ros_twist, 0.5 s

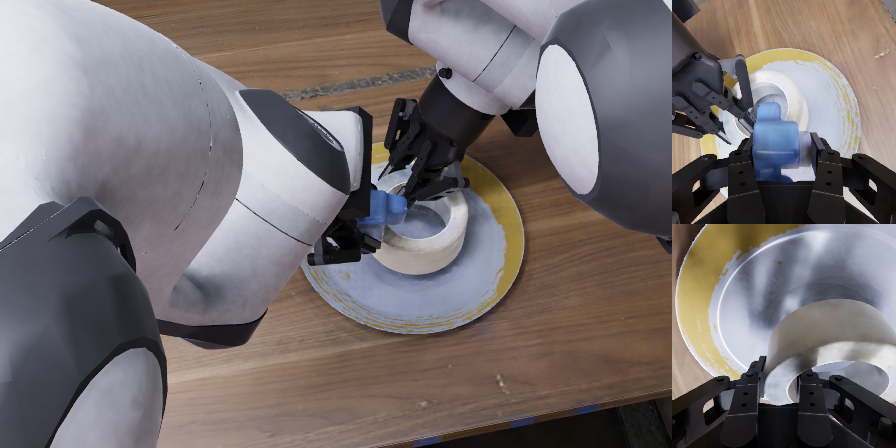R 568 -166 50, -10 49 -87, -98 -21 0, 23. L 493 -110 118, 11 -55 -83, -93 25 -29, 42. Camera 14 26 864, 54 -12 -84, -22 -98 0

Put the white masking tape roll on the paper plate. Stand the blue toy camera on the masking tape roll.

right_twist: {linear: {x: 0.005, y: 0.005, z: -0.005}, angular: {x: 0.00, y: 0.00, z: 0.00}}
right_gripper: {position: 0.000}
left_twist: {linear: {x: -0.003, y: -0.011, z: -0.004}, angular: {x: 0.00, y: 0.00, z: 0.00}}
left_gripper: {position: 0.002}
